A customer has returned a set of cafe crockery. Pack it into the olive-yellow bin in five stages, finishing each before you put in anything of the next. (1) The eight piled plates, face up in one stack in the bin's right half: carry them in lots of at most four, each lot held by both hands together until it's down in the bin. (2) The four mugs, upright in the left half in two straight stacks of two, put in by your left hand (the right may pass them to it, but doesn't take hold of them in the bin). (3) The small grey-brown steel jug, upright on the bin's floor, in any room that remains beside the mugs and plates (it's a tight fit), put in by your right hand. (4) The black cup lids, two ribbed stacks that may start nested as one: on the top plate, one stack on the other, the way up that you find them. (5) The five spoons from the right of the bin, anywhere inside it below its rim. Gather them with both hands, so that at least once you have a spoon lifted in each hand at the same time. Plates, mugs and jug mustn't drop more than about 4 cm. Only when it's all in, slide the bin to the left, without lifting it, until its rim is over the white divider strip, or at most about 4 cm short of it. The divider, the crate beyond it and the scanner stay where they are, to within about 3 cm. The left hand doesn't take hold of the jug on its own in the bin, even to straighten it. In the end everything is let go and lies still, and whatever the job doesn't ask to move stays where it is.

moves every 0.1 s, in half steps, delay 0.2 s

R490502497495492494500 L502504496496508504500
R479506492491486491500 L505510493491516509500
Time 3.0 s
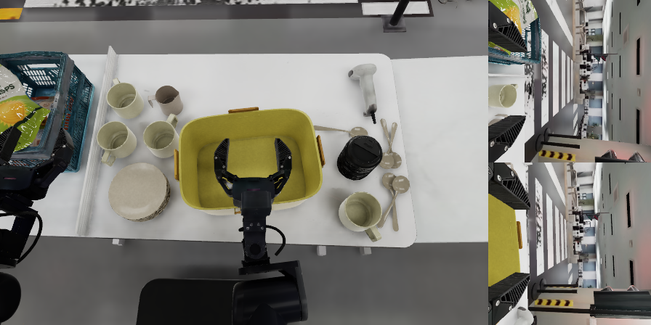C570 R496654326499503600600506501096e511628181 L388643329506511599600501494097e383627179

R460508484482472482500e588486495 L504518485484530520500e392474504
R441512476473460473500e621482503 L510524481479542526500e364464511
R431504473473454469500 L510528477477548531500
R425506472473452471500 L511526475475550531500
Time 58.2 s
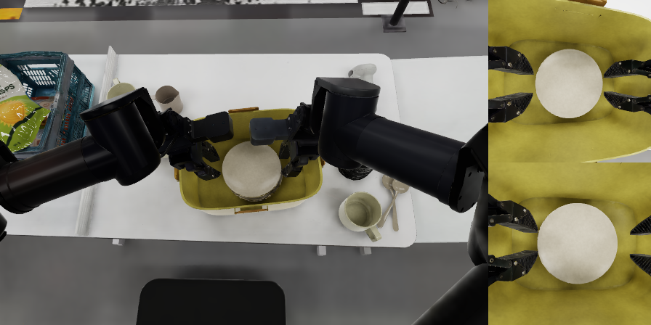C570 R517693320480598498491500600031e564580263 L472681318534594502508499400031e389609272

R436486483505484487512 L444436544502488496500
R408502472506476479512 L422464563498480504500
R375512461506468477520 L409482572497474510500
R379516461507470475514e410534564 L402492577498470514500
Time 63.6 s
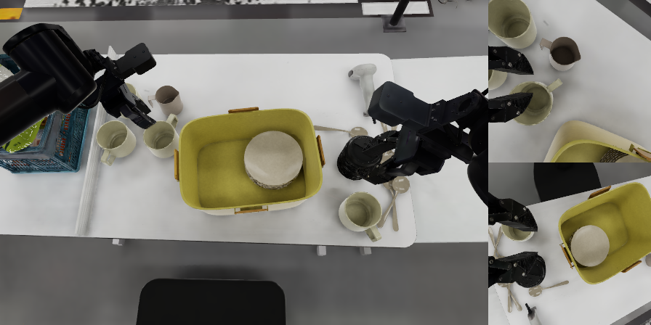C570 R554654305468594513537500593035e583563218 L429685352520597511548500412031e380598279

L502552498
L502548496
L498538496
L498528498
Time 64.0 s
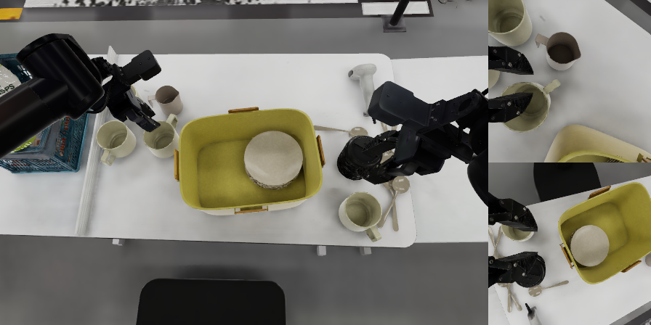C570 R554654306468594513537500593035e583563218 L429693352520597511548500412031e384600279

L498522496
L500512496500500502470
L500506498500500502470
L502502498500502500480
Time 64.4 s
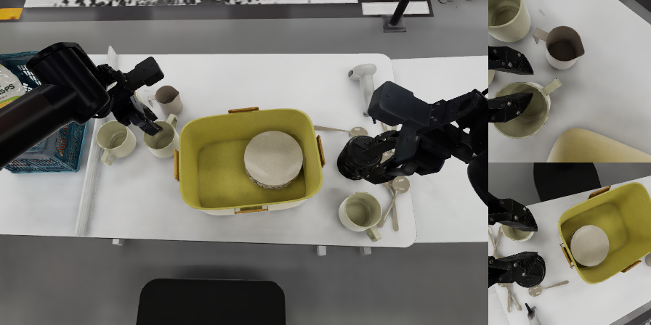C570 R554654306468594513537500593035e583563218 L429697352519598511548500412021e386601278

hold
L500502498
hold
L500496498
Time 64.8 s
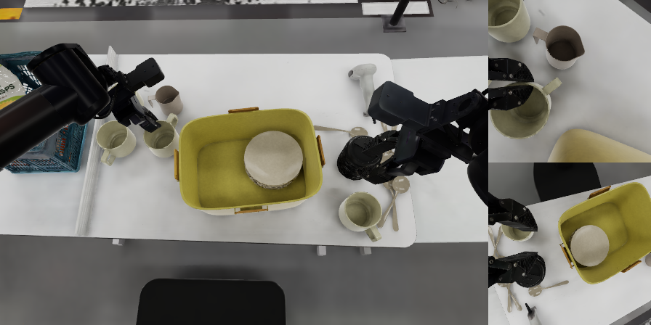C570 R554654306468594513537500593035e583563218 L429697352519598511547501412006e385601278

L500490498
L500466498
L500442502
L505410508
L505392508
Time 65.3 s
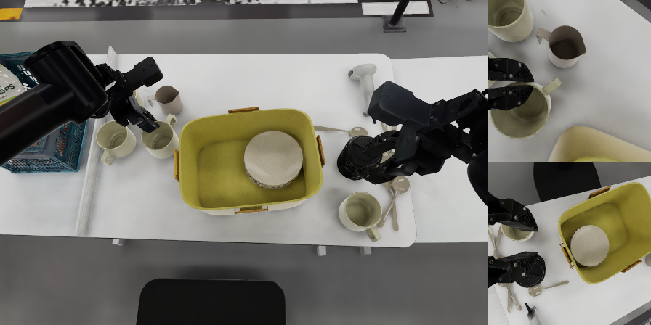C570 R554654306468594513537500593035e583563218 L428692351519598510547500412006e382599279

L507382507
L505380508
L514390499
L521400490
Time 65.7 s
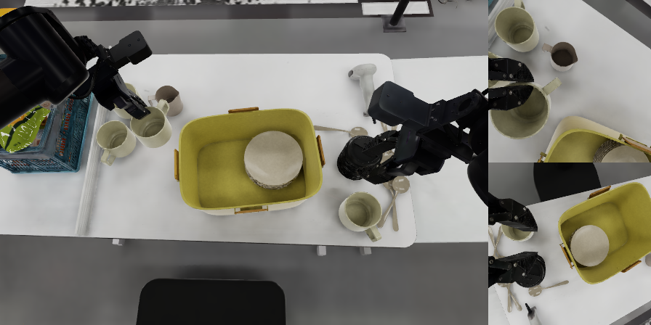C570 R554654306468594513537500593035e583563218 L429670351519598510547499412006e377592282

L550436462500506500496
L570462444502510500496e511478511
L590486422500514498496e514466515
L583486427502512500496
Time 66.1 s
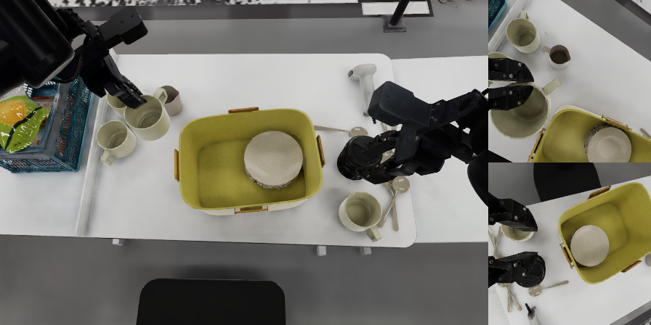C570 R554654306468594513537500593035e583563218 L438658342520598508545499411006e378585284

L585492427502512502496
L586494424502512500496
L581498427502510500496
L579500427500510500496
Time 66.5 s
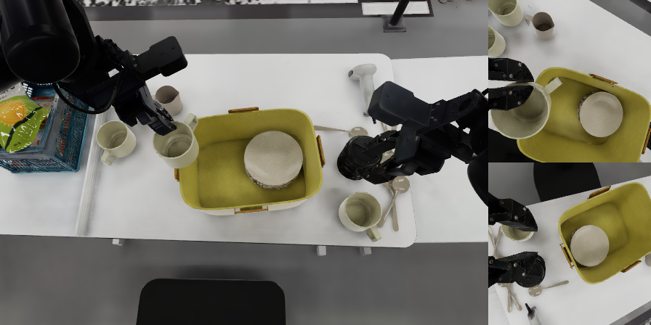C570 R554654306468594513537500593035e583563218 L457656326520598508537500407006e384582287

L559500445500508500496
L536500464
L515502486e507484505
L508500495e501480506
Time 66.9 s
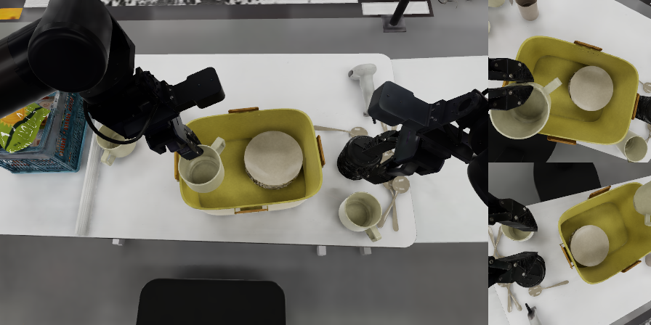C570 R554654306468594513537500593035e583563218 L470656314521598507532500405006e391582287

L495498509
hold
hold
hold
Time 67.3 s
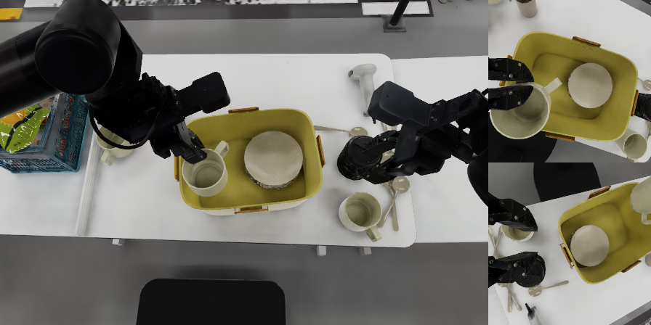C570 R554654306468594513537500593035e583563218 L470656314521598507532500405006e391581287

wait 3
L500506500
L500514498
L497538494
L499558494e494496501
L497576492e496496500
L492586499
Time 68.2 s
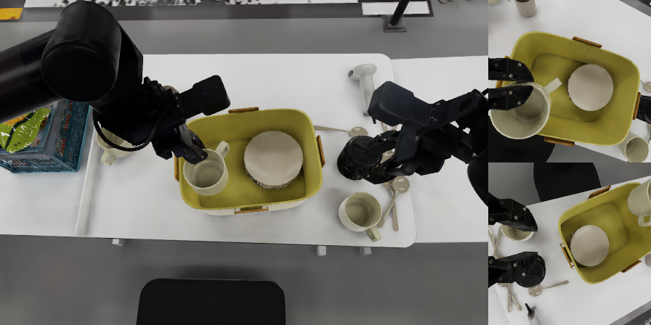C570 R554654306468594513537500593035e583563218 L471663314522597507532500405006e391583287

L492592497
L497592490
L499586490
L497582492
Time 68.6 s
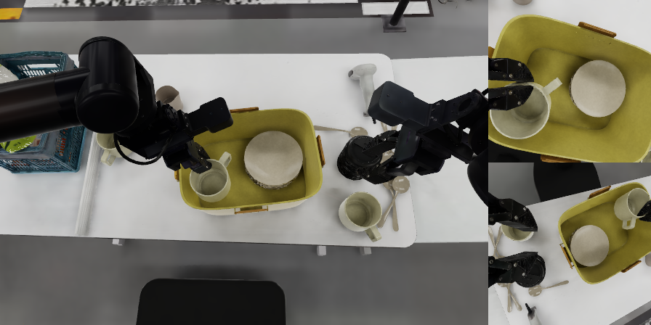C570 R554654306468594513537500593035e583563218 L470680315521597508532501405006e391586286

L497564492
L497548492
L501532494
L501526494
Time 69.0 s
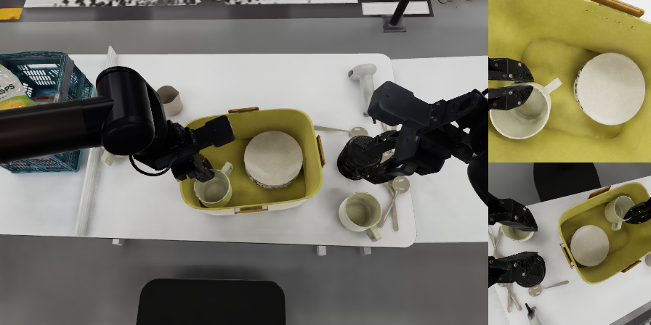C570 R554654306468594513537500593035e583563218 L469693314521597508532501405006e393591284

L502518496
L500512496
L499508494498502500518
L499508494498502500518
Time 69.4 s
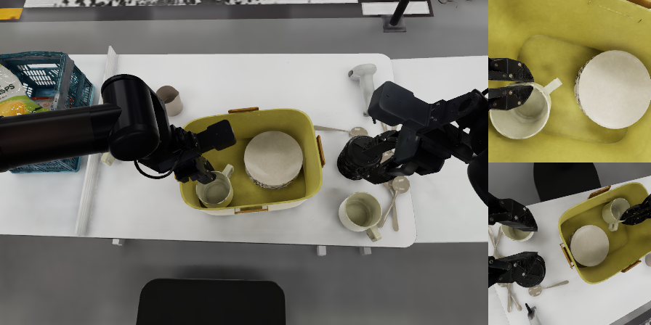C570 R554654306468594513537500593035e583563218 L470696314521597508532500405006e394593283

L499506494500500502514
L500502498500500502505
L501502494
Le498510496
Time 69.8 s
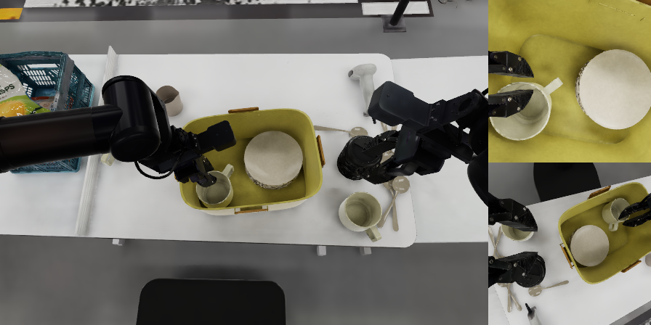C570 R554654306468594513537500593035e583563218 L470696314521598507531500405021e395593283

Le498510496
L504500496
hold
L498492502
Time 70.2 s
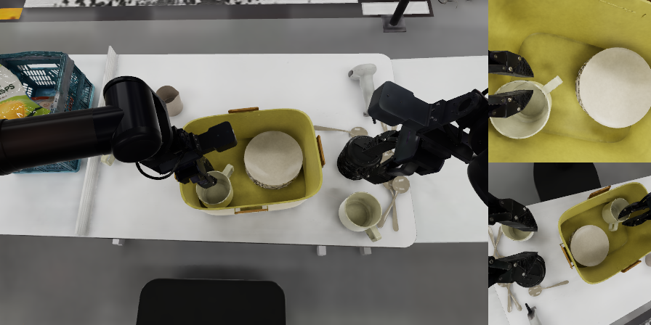C570 R554654306468594513537500593035e583563218 L470697313521598507531500405022e395594283

L498482502
L500456502
L500438504
L505412508
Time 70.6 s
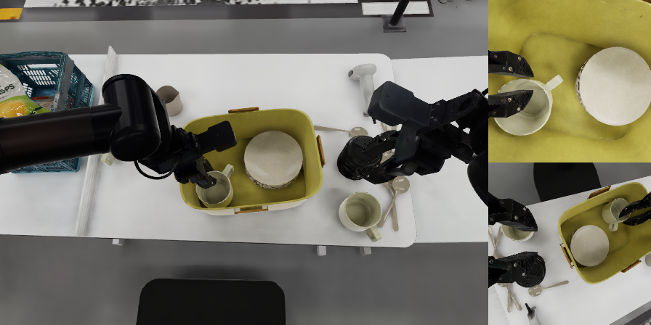C570 R554654306468594513537500593035e583563218 L469693312520598506531499405022e394592284

L503396508
L486402520506490495500
L469416527507478493500
L434450539509462493500
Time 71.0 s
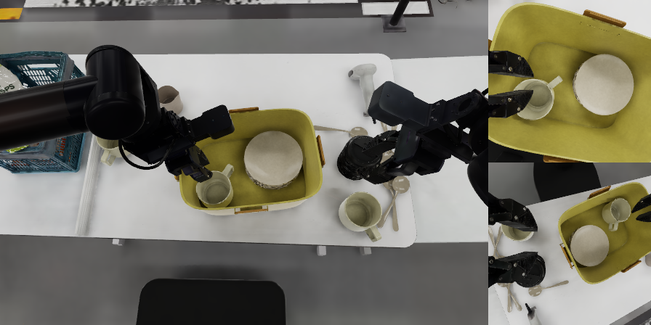C570 R554654306468594513537500593035e583563218 L468674314521598508534501406022e388588285

L417474549513450491500e399514475
L399494553513442489506e389520462
L395498555515442490506
L397498551513440489507
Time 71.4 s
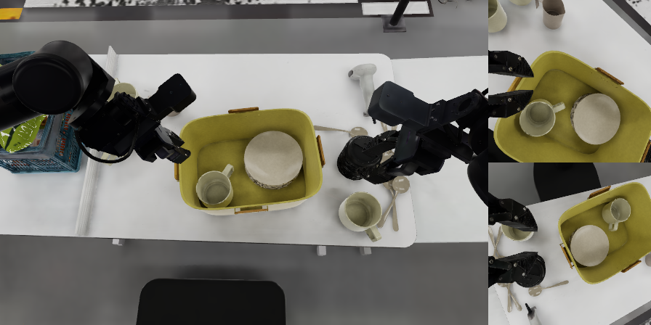C570 R554654306468594513537500593035e583563218 L451667324521595524565505424023e371589280

L399496549513440489500
L397496551515440488505
L397496549515440488500
L404504546513446491500
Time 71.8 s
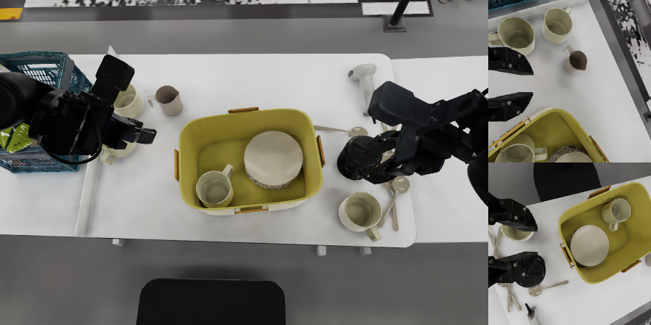C570 R554654306468594513537500593035e583563218 L429666336513590542592505461030e354594270

L414512543511452491500e475532452
L442536526507468493500e492536465
L465560514504482498500
L486572501500492500500
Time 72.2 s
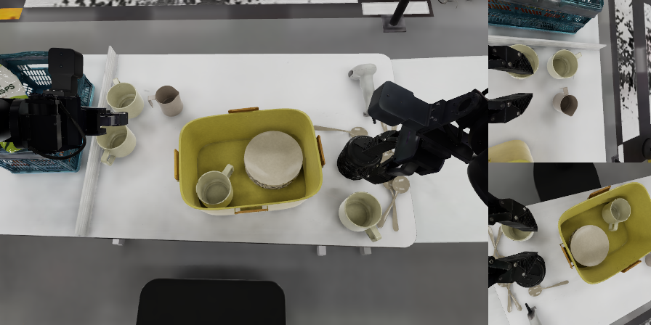C570 R554654306468594513537500593035e583563218 L413669345503585552600501494032e348599261

L496576496
L498560496
L498542496
L498518500
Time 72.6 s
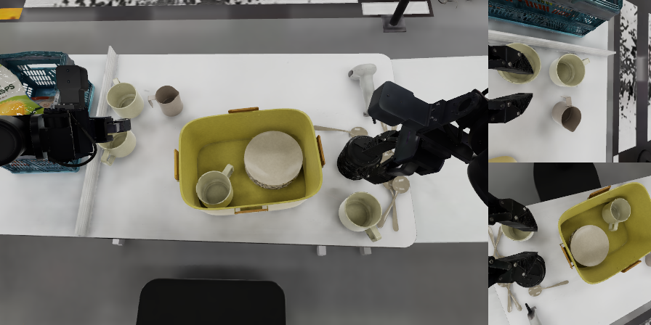C570 R554654306468594513537500593035e583563218 L411682345501585552600500497032e349604259

L498508500
hold
hold
hold
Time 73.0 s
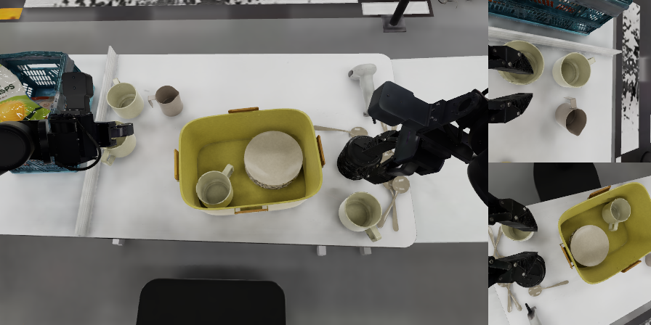C570 R554654306468594513537500593035e583563218 L411685345501585552600500498032e350605258

hold
hold
hold
L500512500
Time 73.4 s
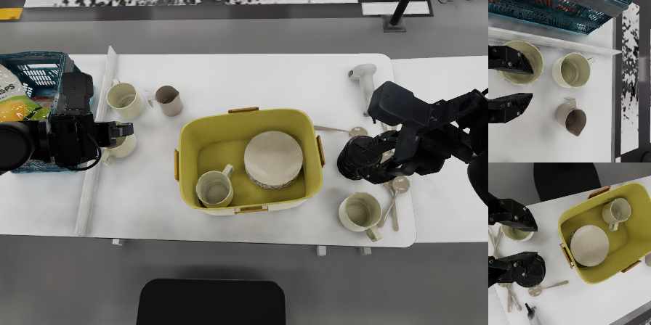C570 R554654306468594513537500593035e583563218 L411685345501585552600501498032e351605258

L500522500
L500538498
L500550498500502500500
L498546496
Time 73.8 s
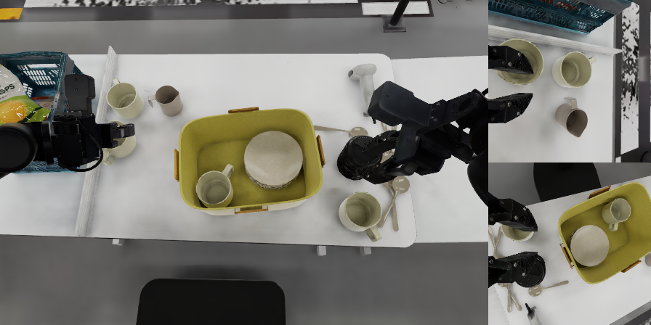C570 R554654306468594513537500593035e583563218 L411688346501585553600500497032e352607258

L496538496
L500524500
L500520498
L500510500500498500468
